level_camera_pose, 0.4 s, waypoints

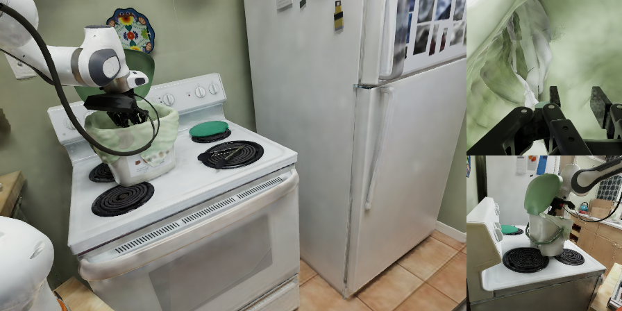R -385 275 848, -10 96 25, -97 -15 17, 35. Camera 434, -6 43 90, 99 13 0
R404569462490596525403485517035

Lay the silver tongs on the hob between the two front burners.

R415542459491597524403485521035
